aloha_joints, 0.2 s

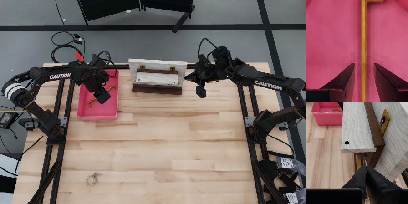R joints -44 77 44 -5 -26 -25, 204 -135 173, 17 82 -55, 99 -15 8, 0. L joints 52 91 45 -35 2 11, 210 279 30, 10 -13 -99, -77 -64 1, 21. Camera -305 10 1041, 41 0 -91, 0 -100 -1
[0.901, 1.596, 0.790, -0.608, 0.044, 0.191, 0.26, -0.769, 1.349, 0.767, -0.079, -0.460, -0.429, 0.00]

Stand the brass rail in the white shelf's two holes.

[0.904, 1.613, 0.789, -0.592, 0.048, 0.187, 0.25, -0.782, 1.332, 0.755, -0.083, -0.476, -0.434, 0.00]
